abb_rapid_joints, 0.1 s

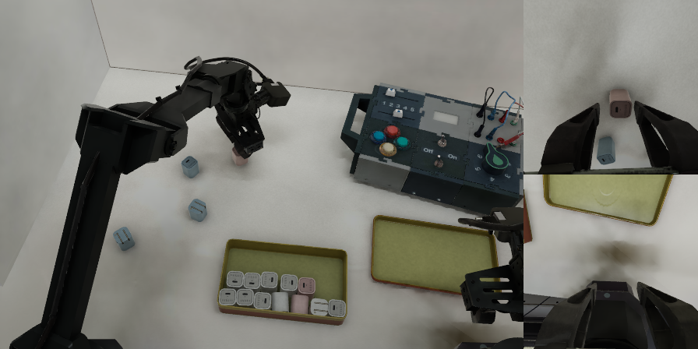R joints -2 -41 71 -1 59 -1, 105 -297 143, 0 0 -100, 1 -100 0, 52. L joints -22 48 -22 0 62 38, 496 94 42, 1 0 -100, -88 -48 -1, 45. Camera -110 44 820, 57 0 -82, 0 -100 0
T_ROB_R: MoveAbsJ [-2.2,-41.2,70.7,-1.0,59.3,-1.4], vmax, fine, tool0;
T_ROB_R: g_MoveTo 52.2;
T_ROB_L: MoveAbsJ [-22.4,48.3,-22.1,0.1,62.3,37.7], vmax, fine, tool0;
T_ROB_L: g_MoveTo 44.5;

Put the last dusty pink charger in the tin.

T_ROB_R: g_MoveTo 51.9;
T_ROB_L: MoveAbsJ [-22.5,48.8,-21.5,0.0,62.2,37.9], vmax, fine, tool0;
T_ROB_L: g_MoveTo 43.5;
